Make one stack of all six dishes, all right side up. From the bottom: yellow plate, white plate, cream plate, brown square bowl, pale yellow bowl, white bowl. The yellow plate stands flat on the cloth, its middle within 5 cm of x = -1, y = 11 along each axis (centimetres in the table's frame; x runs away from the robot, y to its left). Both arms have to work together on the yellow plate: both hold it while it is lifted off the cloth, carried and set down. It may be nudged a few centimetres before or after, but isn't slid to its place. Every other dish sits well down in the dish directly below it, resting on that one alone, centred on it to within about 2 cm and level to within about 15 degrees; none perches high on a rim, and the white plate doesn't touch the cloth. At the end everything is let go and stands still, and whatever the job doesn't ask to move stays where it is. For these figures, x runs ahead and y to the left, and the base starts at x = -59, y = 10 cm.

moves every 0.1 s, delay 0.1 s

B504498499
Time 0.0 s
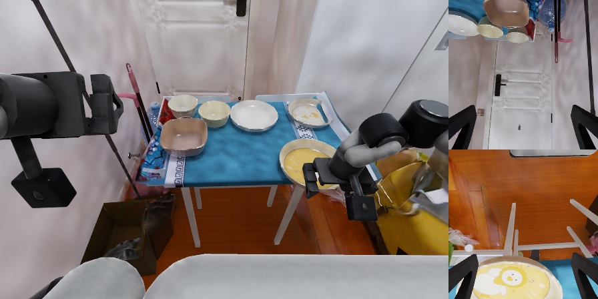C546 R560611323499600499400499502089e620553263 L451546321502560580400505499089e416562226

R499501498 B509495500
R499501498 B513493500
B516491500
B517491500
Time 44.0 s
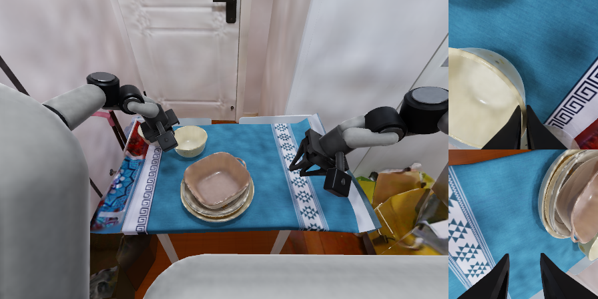C546 R540607334451587507414450512029e616539269 L457624375521597509413523456005e426551293

L502484505
L502491503
L502494502
L502493503
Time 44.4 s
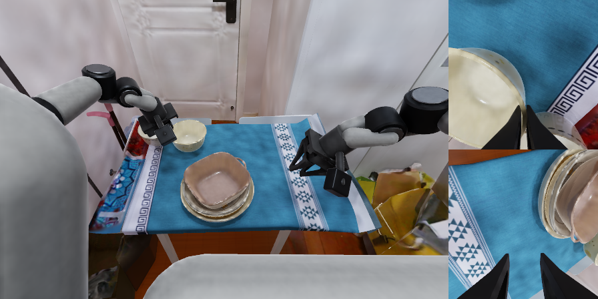C546 R540607334451587507414450512029e616539269 L456620376521597510413523456005e426549293

L503493503
L503493504
L502494504
L501496503
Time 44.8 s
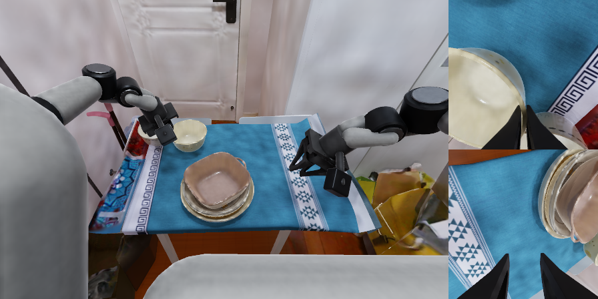C546 R540607334451587507414450512029e616539269 L457620376521597510413523456005e426549293

L500497501
hold
hold
hold
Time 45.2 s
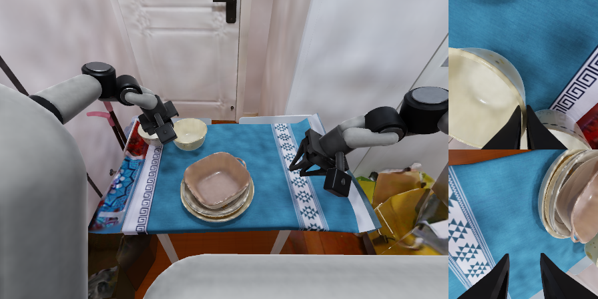C546 R540607334451587507414450512029e616539269 L457619376521597511413524456005e426548293

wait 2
L500488500
L500476500
L504459494501503500496
L507451486501506500496
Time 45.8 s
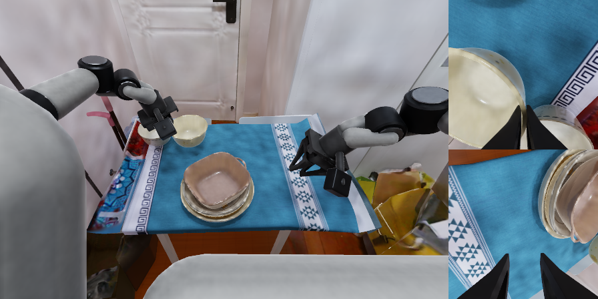C546 R540607334451587507414450512029e616539269 L458613376522597511413524457005e424545292

L515465468500513500496
L520484454500518501496e482490478
L526500444499522501496e482499477
L526508442498521501496
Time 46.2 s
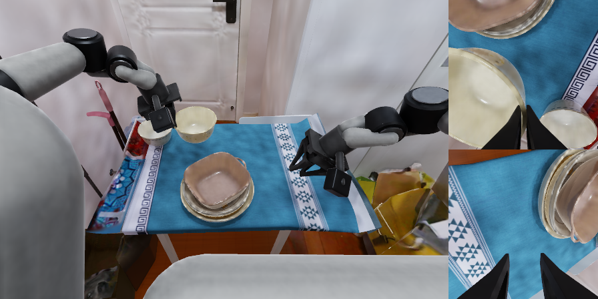C546 R540607334451587507414450512029e616539269 L466599363523597508406525476005e419537285

L526510446498520501496
L527509449499520500496
L518523466499513499496
L510537480499507499496e497528496
